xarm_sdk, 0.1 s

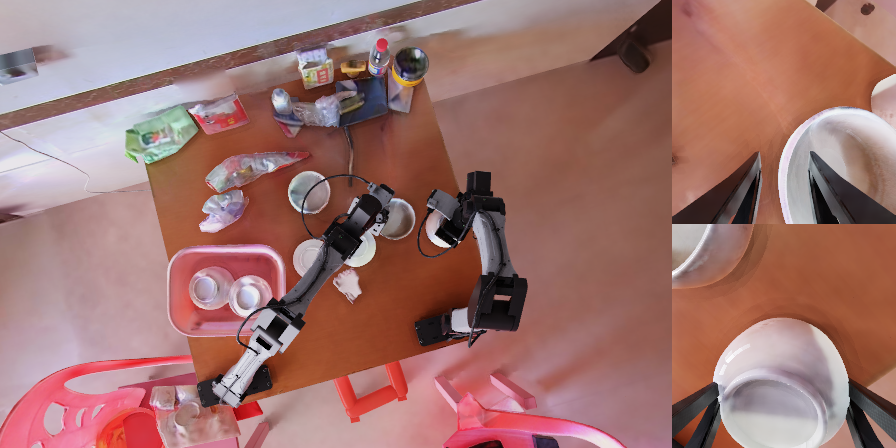R 273 -373 46, 0 22 -97, 66 -73 -17, 91. L 370 -206 50, 30 -58 -76, -76 -62 17, 39. Camera 255 -58 1461, 7 -1 -100, -27 -96 -1
right.set_servo_cartesian([273.5, -372.7, 45.8, -170.4, -8.7, 40.4])
right.set_gripper_position(792)
left.set_servo_cartesian([369.9, -206.4, 50.2, 167.3, -38.7, -42.7])
left.set_gripper_position(340)

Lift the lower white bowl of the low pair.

right.set_servo_cartesian([270.0, -372.7, 42.7, -169.6, -7.8, 40.3])
right.set_gripper_position(850)
left.set_servo_cartesian([370.9, -206.9, 54.6, 167.3, -38.8, -42.3])
left.set_gripper_position(0)
